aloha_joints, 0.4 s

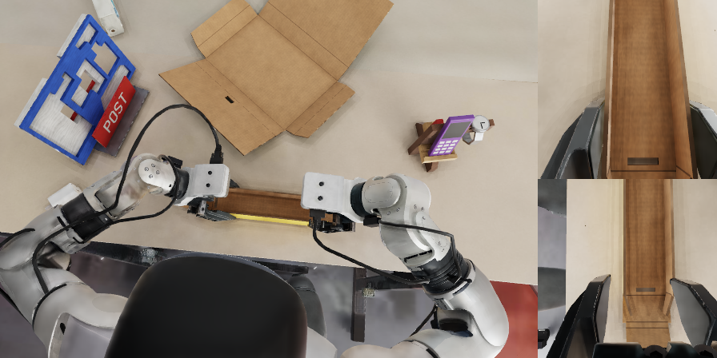R joints -39 -54 27 -29 9 49 74, 228 -71 66, -5 51 -86, 100 9 0, 45. L joints -31 60 -37 -18 -25 27 -52, 227 73 16, 5 -72 -69, -100 -7 1, 49. Camera 83 -21 684, 29 6 -96, 19 -98 0
[-0.535, 1.055, -0.651, -0.321, -0.444, 0.471, -0.904, 0.61, -0.686, -0.944, 0.465, -0.505, 0.158, 0.850, 1.298, 0.55]

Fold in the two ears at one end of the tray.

[-0.522, 1.056, -0.658, -0.316, -0.434, 0.478, -0.890, 0.46, -0.771, -1.031, 0.542, -0.460, 0.182, 0.838, 1.306, 0.77]
